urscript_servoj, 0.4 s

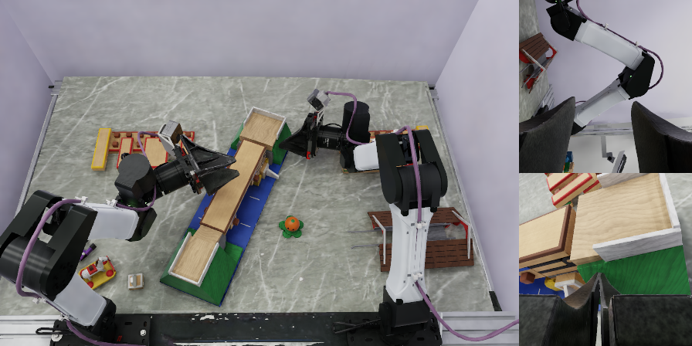R joints 7 128 67 39 -63 7, 455 -93 72, 31 94 -16, 83 -35 -44, 0. L joints -24 91 28 68 40 -95, 288 36 229, 45 -89 9, -3 9 100, 53. Camera -189 9 974, 52 -4 -85, -2 -100 3
servoj([0.1232, 2.2336, 1.1618, 0.6772, -1.1030, 0.1222]) # right
rq_move(255) # right
servoj([-0.4196, 1.5915, 0.4849, 1.1812, 0.7065, -1.6601]) # left
rq_move(100) # left

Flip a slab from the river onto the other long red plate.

servoj([0.1939, 2.2796, 1.2434, 0.6311, -1.0741, 0.1054]) # right
rq_move(99) # left
